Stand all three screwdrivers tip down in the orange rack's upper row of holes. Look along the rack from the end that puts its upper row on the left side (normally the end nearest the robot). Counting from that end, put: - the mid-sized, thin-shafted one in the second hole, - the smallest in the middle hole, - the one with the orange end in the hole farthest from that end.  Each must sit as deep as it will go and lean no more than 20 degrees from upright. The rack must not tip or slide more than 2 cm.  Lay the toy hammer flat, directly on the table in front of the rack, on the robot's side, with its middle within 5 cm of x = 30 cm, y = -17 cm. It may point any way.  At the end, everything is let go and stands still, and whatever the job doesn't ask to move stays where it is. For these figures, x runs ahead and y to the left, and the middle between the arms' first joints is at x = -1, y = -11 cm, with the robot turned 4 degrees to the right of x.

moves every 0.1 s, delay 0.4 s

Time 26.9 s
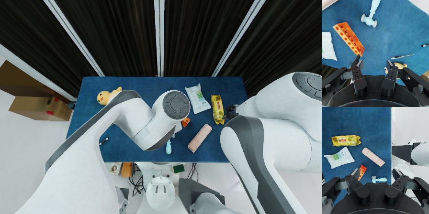C566 R564631283500600501493501400085e557547163 L495650307486595527409498459059e448540199

L476504493486512496500
L475507494485512496500
L475508494485512497500
L475509495485511498495
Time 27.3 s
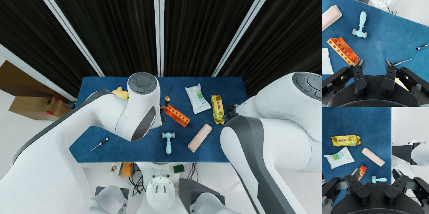C566 R564631283500600501493501400085e557547163 L486651303496600508404499471053e444540199

L474509496486511499495
L472510496485512500495
L472511496485512500500
L473512496485512501500
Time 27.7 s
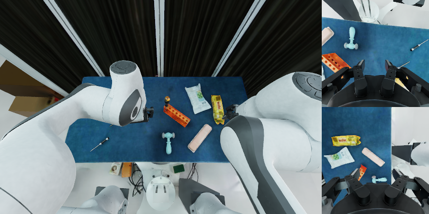C566 R564631283500600501493501400085e557547163 L474655299501599484400499491052e441539207

L472513497486512502500
L473514497486512503500
L473514498486512503500
L472515498486512504500
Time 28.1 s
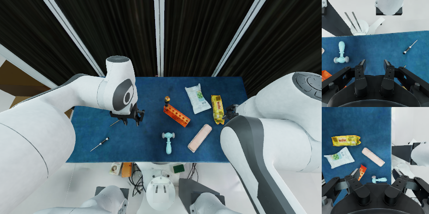C566 R564631283500600501493501400085e557547163 L464659297497594465400500507047e440540218

L472516497487512504500
L472518497489513504500
L471520497491514504500
L480514499495509503500
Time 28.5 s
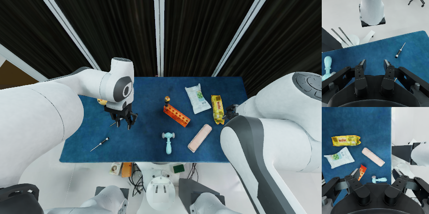C566 R564631283500600501493501400085e557547163 L451666294484582446404500527047e440544233

L481515499498509501500
L477517499500513500500
L477519496500512500500
L479522495500512500500
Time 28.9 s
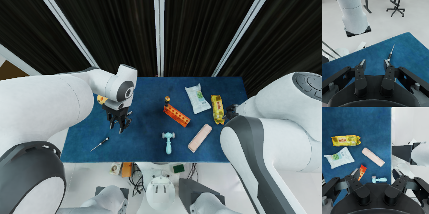C566 R564631283500600501493501400085e557547163 L440674292469572438410500544047e439548244

L480519499500514500500
L482517498501512500500
L487516497501508499500
L490513499501506499500
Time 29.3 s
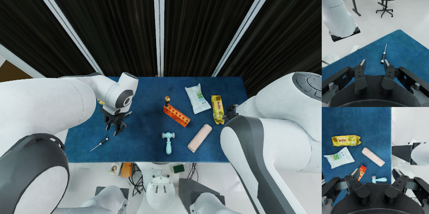C566 R564631283500600501493501400085e557547163 L431681291458570442419500559047e439549247

L492512498501505500500
L494510498500504500500
L494507499500503499500
L495506500501503499500
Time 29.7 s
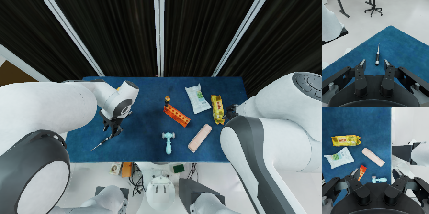C566 R564631283500600501493501400085e557547163 L425687290450570450429500570047e438550248

L495507500501503499500
L496507498501503500500
L496507499501503500500
L497504500
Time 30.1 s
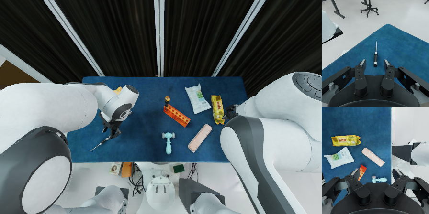C566 R564631283500600501493501400085e557547163 L422690289447570452433500574047e438551249

L499502500
hold
hold
hold
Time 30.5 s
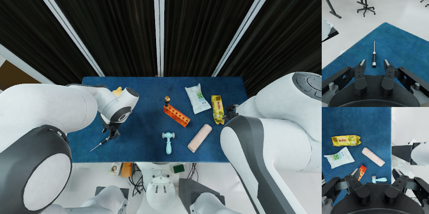C566 R564631283500600501493501400085e557547163 L420693289445570455436499577047e437551250

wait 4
L496508495
L493515492500499500500
L492518490
L496511496
L497506498500500500479
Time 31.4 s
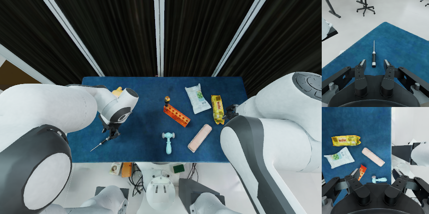C566 R564631283500600501493501400085e557547163 L420693289445571455436499577047e437551250

L496505497500500500479
L494508496500500500483
L495508496500500500492
L496506497
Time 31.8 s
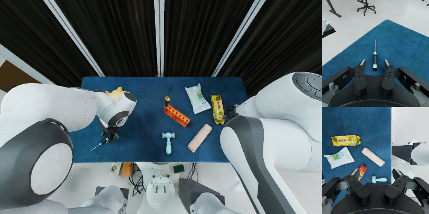C566 R564631283500600501493501400085e557547163 L418699286446571455436500577045e436553252

L496506497
L496506498
L497505499
L499502500
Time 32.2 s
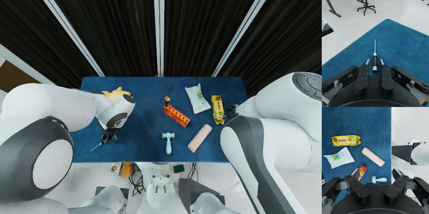C566 R564631283500600501493501400085e557547163 L416701284446571455436500577026e435554253

L500501500500500500475
L500501500500500500475e494501501
L500501500500500500478e494501501
L499500500500500500488
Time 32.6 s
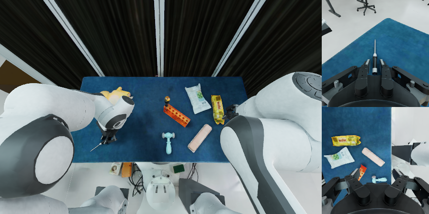C566 R564631283500600501493501400085e557547163 L415703283446571455436500577026e435554254

L499501500500500500490
L500501500500500500490
L500501500500500500490
L503487502500498500490
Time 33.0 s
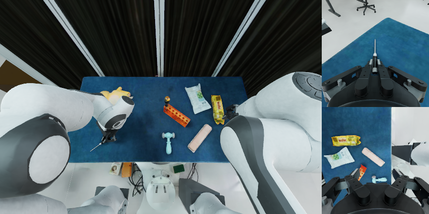C566 R564631283500600501493501400085e557547163 L415703283446571455436500577011e433554254

L505473505500496500490
L512460515499489500490
L518460522499483500490
L526467527500480498490
L530470527501481497490
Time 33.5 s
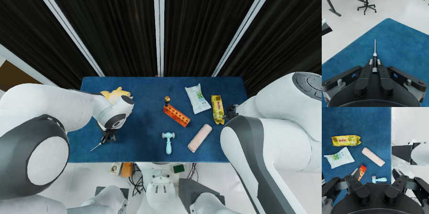C566 R564631283500600501493501400085e557547163 L415701284447571454434500575011e433554253

L532471524505483496490
L532471522508485495490
L531473517512486494490
L530475515513487493490
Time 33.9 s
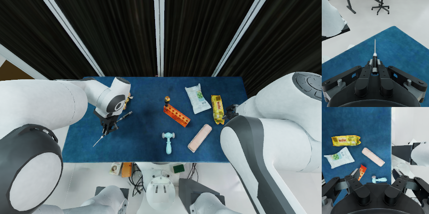C566 R564631283500600501493501400085e557547163 L423685293460573445418499558011e435550248

L531477515513487494490
L532479514513487495490
L533482513513488496490
L532483511512489496490
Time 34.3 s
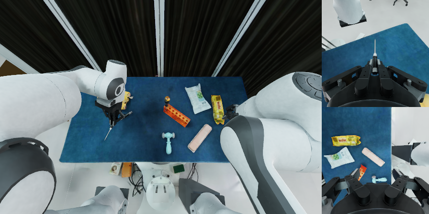C566 R564631283500600501493501400085e557547163 L436674303478583449408499538011e436547242

L522489506508492498490
L522490508509492498490
L527490509511490498490
L525490506509492498490
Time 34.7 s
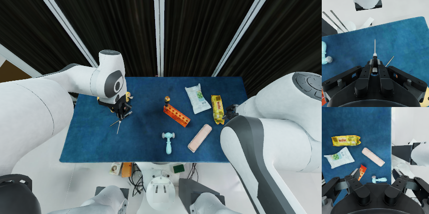C566 R564631283500600501493501400085e557547163 L448665309492593463402499521011e438543232

L525489503508492500490
L528491508511490499490
L525493507509493499490
L526493502509492500490
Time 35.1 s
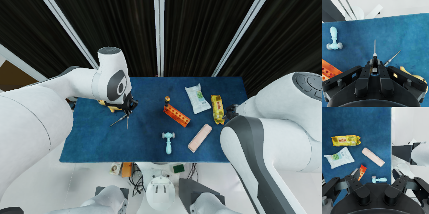C566 R564631283500600501493501400085e557547163 L458660313498597476400500508011e439541225

L526492507511489501490
L525493505509493500490
L526494500508493501490
L526494506511489501490
